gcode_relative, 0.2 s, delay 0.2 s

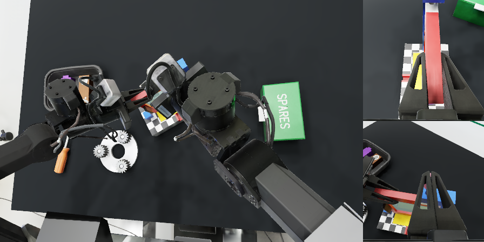R 448 -62 315, 73 61 -31, 64 -77 -1, 0. L 424 13 198, 44 -78 -45, -87 -49 0, 14. Camera 299 -196 730, 11 22 -97, 2 -97 -22

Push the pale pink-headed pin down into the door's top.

T1 G91 G1 X-1.2 Y0.5 Z-13.5 A0.0 B0.2 C0.0 S0.0
T2 G91 G1 X0.0 Y0.0 Z0.0 A0.0 B0.0 C0.0 S0.0
